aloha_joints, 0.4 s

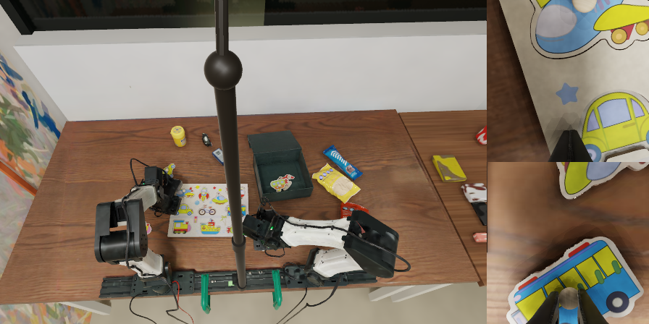R joints 63 71 28 -38 16 60, 129 -98 31, 31 1 -95, 3 -100 0, 12. L joints 5 87 38 -27 11 21, 274 241 20, 26 -16 -95, -31 -95 8, 0. Camera -199 1 997, 56 -3 -82, -5 -100 0
[0.087, 1.524, 0.667, -0.465, 0.184, 0.366, 0.00, 1.100, 1.238, 0.492, -0.666, 0.275, 1.042, 0.13]

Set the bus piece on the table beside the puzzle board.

[0.087, 1.532, 0.650, -0.477, 0.179, 0.368, 0.00, 1.120, 1.270, 0.463, -0.611, 0.311, 1.083, 0.00]
